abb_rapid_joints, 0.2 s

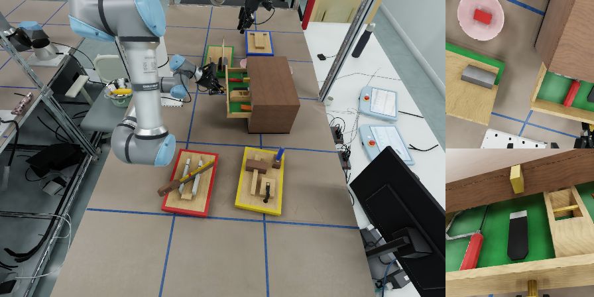R joints 7 -77 116 -64 53 81, 366 -129 143, 68 23 -70, 7 -96 -26, 25. L joints -53 -147 -101 -41 -145 -59, 455 104 363, -34 -14 -93, 34 -94 2, 42. Camera 415 -1131 1006, -2 57 -82, 100 5 1
T_ROB_R: MoveAbsJ [7.3,-76.8,116.4,-64.0,53.1,80.5], vmax, fine, tool0;
T_ROB_R: g_MoveTo 25.0;
T_ROB_L: MoveAbsJ [-52.9,-147.5,-101.4,-41.4,-144.7,-58.8], vmax, fine, tool0;
T_ROB_L: g_MoveTo 41.7;

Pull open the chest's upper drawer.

T_ROB_R: MoveAbsJ [4.8,-78.0,117.9,-65.2,50.6,82.0], vmax, fine, tool0;
T_ROB_R: g_MoveTo 0.0;
T_ROB_L: g_MoveTo 41.8;
